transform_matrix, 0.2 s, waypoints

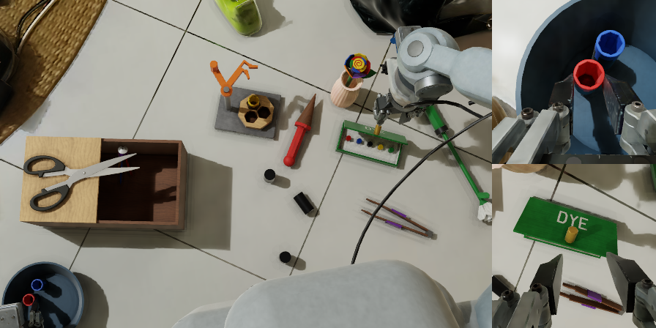R 367 -283 139, -12 1 -99, -9 -100 0, 41. L 140 498 47, 58 1 -82, 0 -100 -1, 24. Camera 115 53 1435, 16 -3 -99, -17 -99 0
right matrix: 0.989 -0.087 -0.123 0.367 -0.086 -0.996 0.013 -0.283 -0.124 -0.002 -0.992 0.139; gripper: 0.041
left matrix: 0.818 -0.003 0.576 0.140 -0.008 -1.000 0.006 0.498 0.576 -0.009 -0.818 0.047; gripper: 0.024

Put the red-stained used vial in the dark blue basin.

right matrix: 0.994 -0.063 -0.088 0.362 -0.063 -0.998 0.009 -0.276 -0.089 -0.003 -0.996 0.135; gripper: 0.042
left matrix: 0.817 0.003 0.577 0.141 -0.003 -1.000 0.008 0.498 0.577 -0.008 -0.817 0.047; gripper: 0.036
